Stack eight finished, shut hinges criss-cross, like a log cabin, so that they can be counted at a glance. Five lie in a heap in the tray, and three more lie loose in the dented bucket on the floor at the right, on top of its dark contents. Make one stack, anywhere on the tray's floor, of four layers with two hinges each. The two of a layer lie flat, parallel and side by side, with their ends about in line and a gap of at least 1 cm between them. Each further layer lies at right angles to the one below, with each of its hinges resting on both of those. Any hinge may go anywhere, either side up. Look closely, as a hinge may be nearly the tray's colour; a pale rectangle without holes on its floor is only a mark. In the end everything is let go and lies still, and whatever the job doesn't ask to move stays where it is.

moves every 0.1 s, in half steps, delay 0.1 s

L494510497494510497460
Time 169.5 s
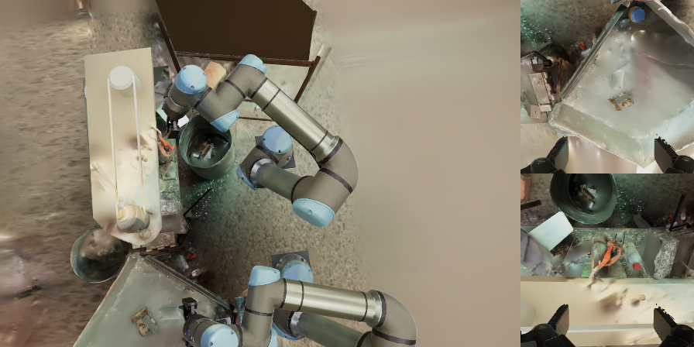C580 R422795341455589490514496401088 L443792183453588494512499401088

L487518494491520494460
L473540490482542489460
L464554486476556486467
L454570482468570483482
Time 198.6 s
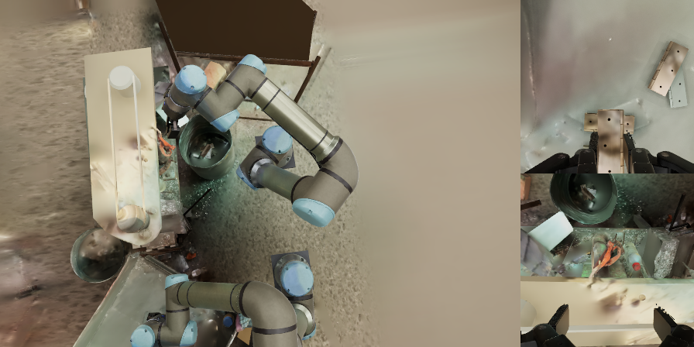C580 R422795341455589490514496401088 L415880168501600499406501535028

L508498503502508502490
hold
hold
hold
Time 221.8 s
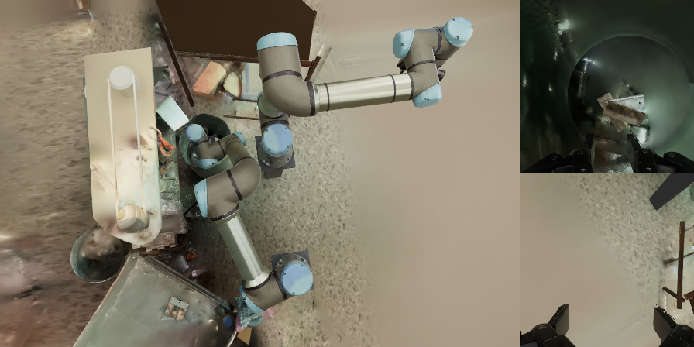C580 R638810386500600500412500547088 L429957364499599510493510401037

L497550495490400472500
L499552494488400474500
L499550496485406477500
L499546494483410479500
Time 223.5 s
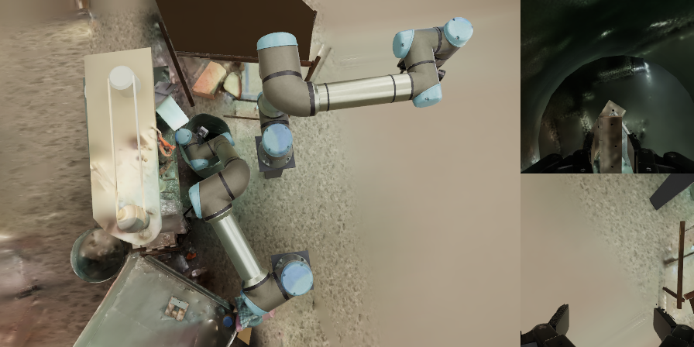C580 R638810386500600500412500547088 L429977361518598507579490439037

L504522503
L503512505
L504512503
L504508503
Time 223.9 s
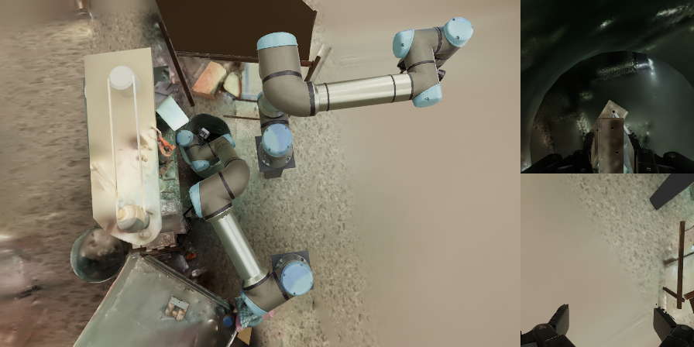C580 R638810386500600500412500547088 L429981362518598507579490439037

L504504503
hold
hold
hold
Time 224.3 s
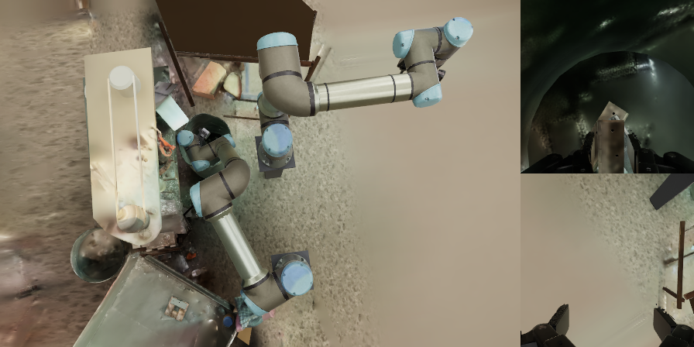C580 R638810386500600500412500547088 L429981362518598507579490439037

hold
L500500500500500498463
L500498500500500498463
L498498500500500500466
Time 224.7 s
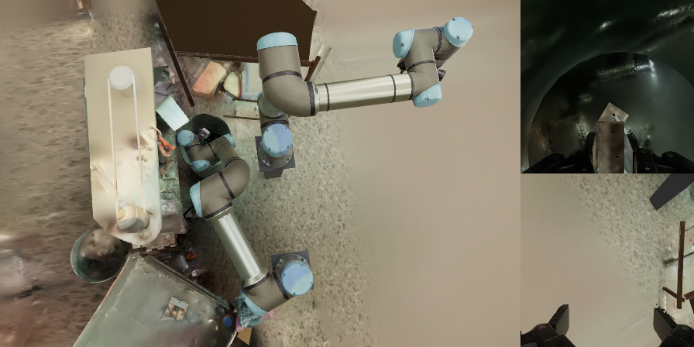C580 R638810386500600500412500547088 L430981362519598507579490439028

L498500498500500500473
L498500500500500500473
L500498500500500500473
hold
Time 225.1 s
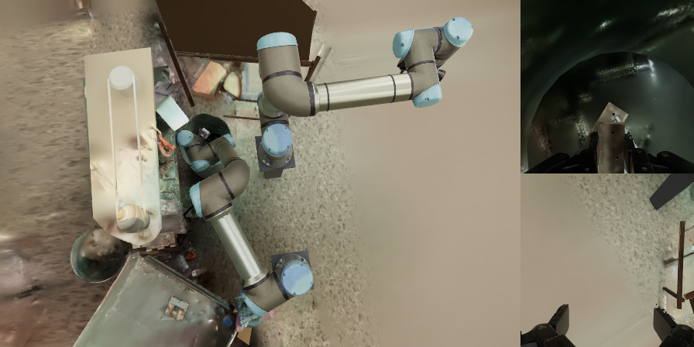C580 R638810386500600500412500547088 L429981362519598507579490439028

hold
hold
hold
L496482499
L494466499
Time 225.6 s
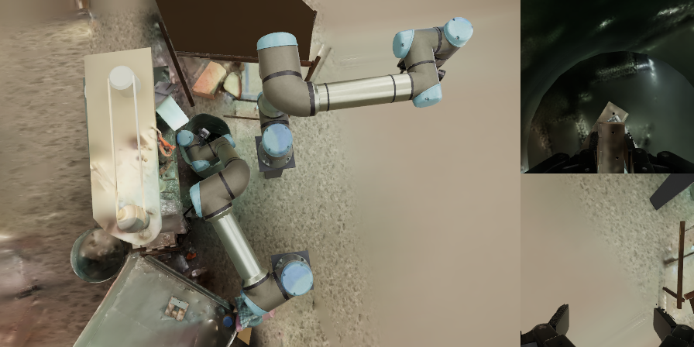C580 R638810386500600500412500547088 L429981362518598507579490439028

L490442496502508502490
L488432496506516503490
L492434499510542512490
L497448504516564517490
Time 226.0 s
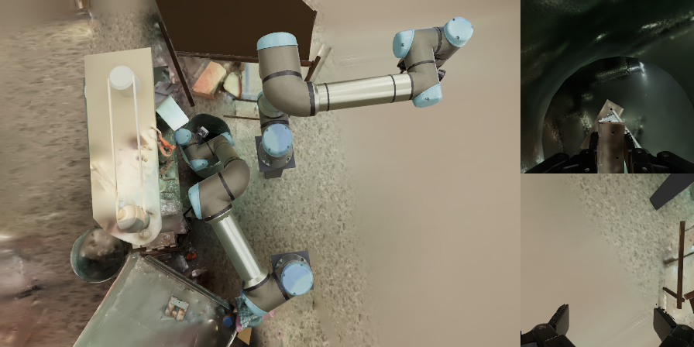C580 R638810386500600500412500547088 L427969361517598509572494431028

L503458507518584525490
L505458509518590525490
L505456507516594529490
L505456509514594529490
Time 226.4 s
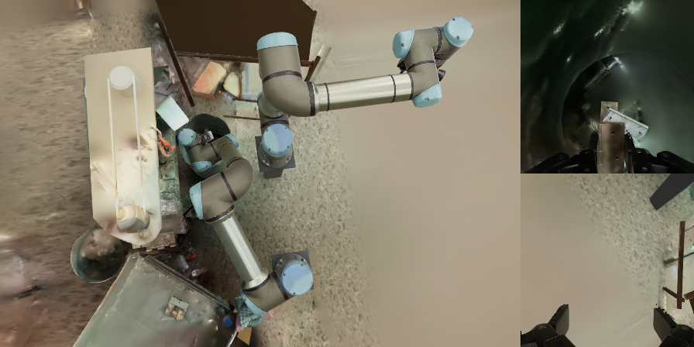C580 R638810386500600500412500547088 L428962363507599513525511404028

L505458509511594532490
L505458509509594532490
L507458507504594535490
L507456509502594535490
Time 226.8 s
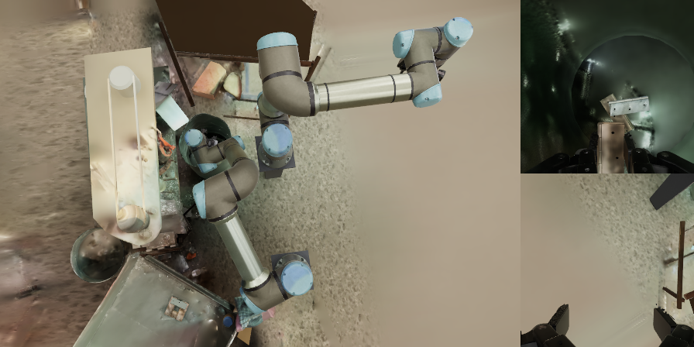C580 R638810386500600500412500547088 L429954364496598518463516408028

L507460509500588535490
L503462509499580532490
L503474505498560524490
L503480505497542518490
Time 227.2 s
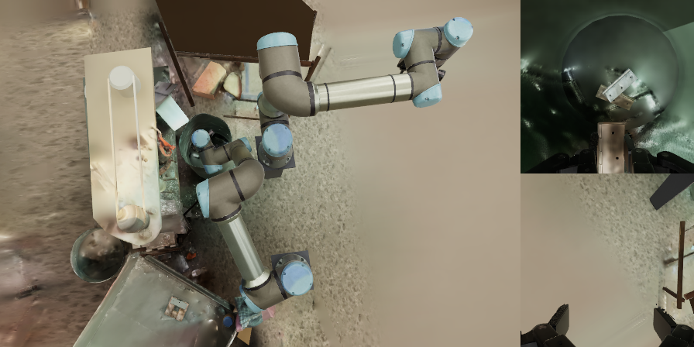C580 R638810386500600500412500547088 L430947366487597522421503439028

L502492502499520508490
L502496500499508504490
hold
hold
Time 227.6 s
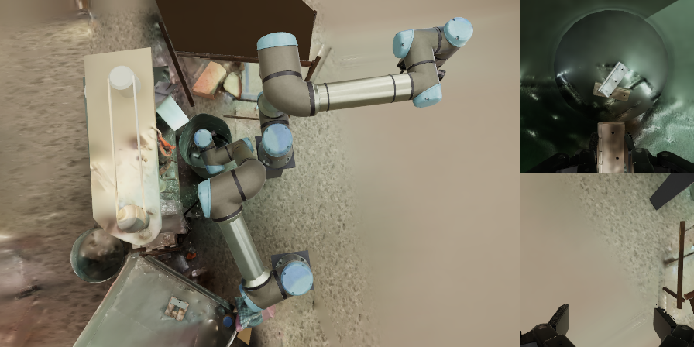C580 R638810386500600500412500547088 L430946366485596523416500446028

hold
hold
L503482496496500497490
L507464493491500494490
L516426486484500489490
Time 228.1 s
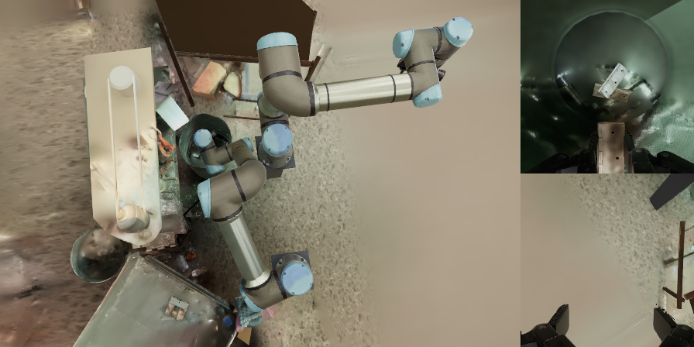C580 R638810386500600500412500547088 L431943365487597521416500446028

L523400481478500486490
L532370477476500484490
L539364474476500484490
L546358469482500487490
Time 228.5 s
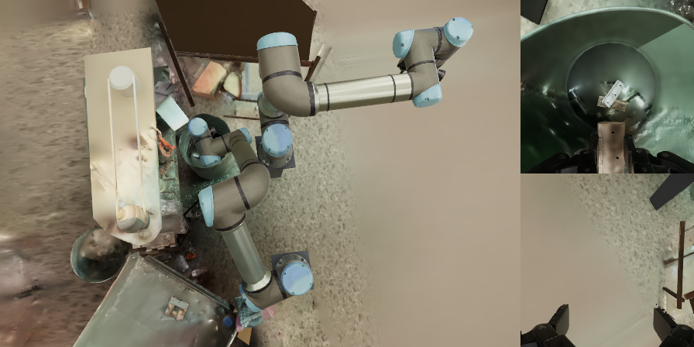C580 R638810386500600500412500547088 L436923360496600506416500446028

L548358467487500492490
L555358462493500495490
L557360461
L558362453
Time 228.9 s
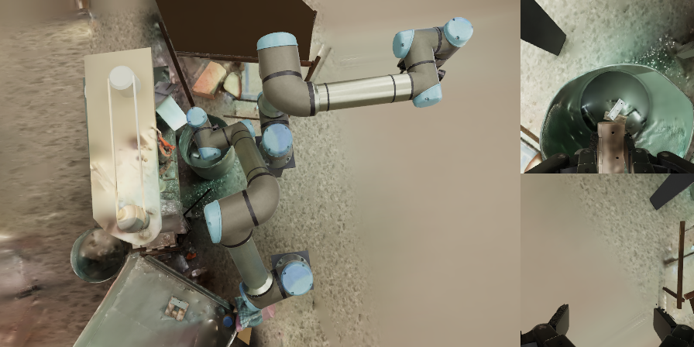C580 R638810386500600500412500547088 L445897354500600500416500446028

L556366444500498500490
L550372427
L544376418500494500490
L534386402500494500490
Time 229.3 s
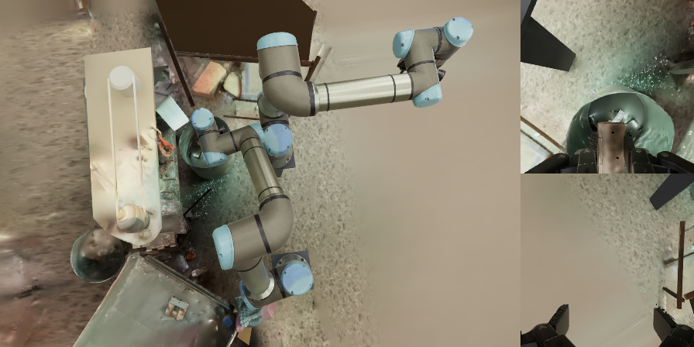C580 R638810386500600500412500547088 L454873342500600500417500445028

L528394393500492500490
L518410375500490500490
L510422366500488500490
L499438356500488500490
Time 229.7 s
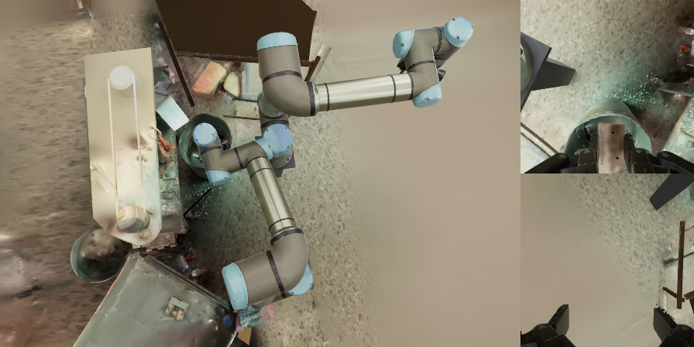C580 R638810386500600500412500547088 L458855320500600500420500440028

L493448355500488500490
L488462350500486500490
L486470350498486500490
L480484347498486500490
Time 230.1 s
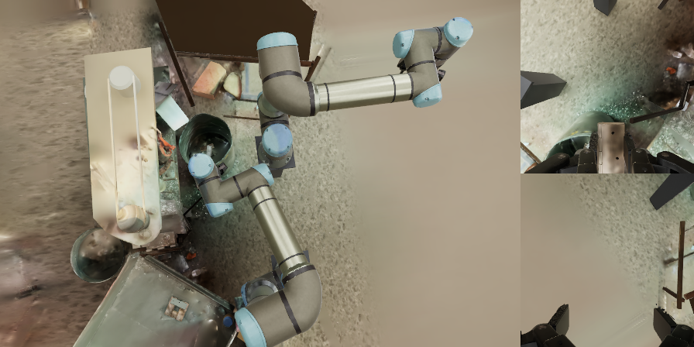C580 R638810386500600500412500547088 L456847293500600500426500433028

L476494346500486500490
L470510347500484500490
L468518349500484500490
L465532353500484500490
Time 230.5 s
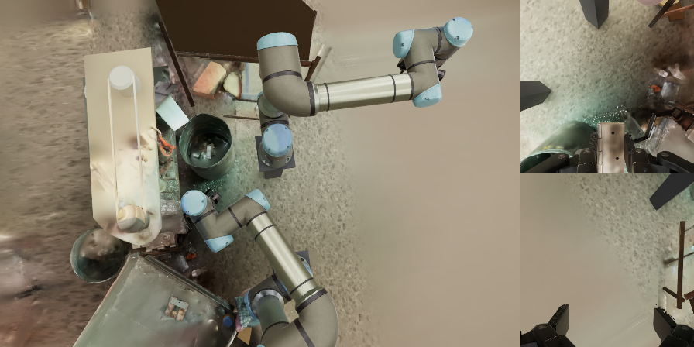C580 R638810386500600500412500547088 L451847265500600500433500426028

L463538354500484500490
L458544357500484500490
L458544359500484502490
L456546359502484502490
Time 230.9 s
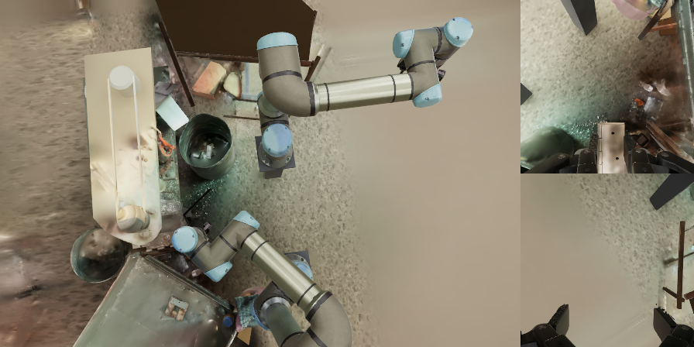C580 R638810386500600500412500547088 L444854239499600500441500420028

L454548359502484502490
L450548358502482502490
L452548360502482502490
L452548360501484504490
